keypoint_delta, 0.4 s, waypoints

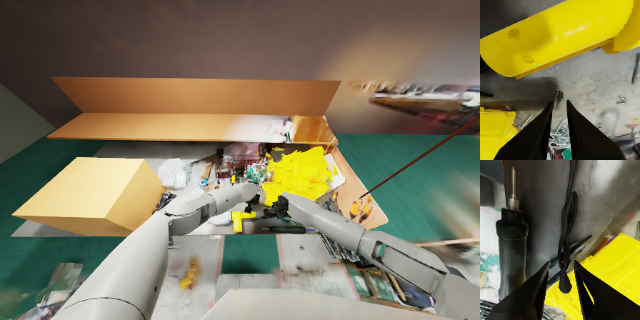R 246 897 315, 1 100 0, -24 0 97, 41. L 77 914 400, 0 100 0, -96 0 29, 24. Base. Camera 943, 0 75 66, 100 0 0

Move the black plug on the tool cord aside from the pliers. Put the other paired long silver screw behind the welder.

R493517497498499499497499499 L504513500496499501504499498 B500500500
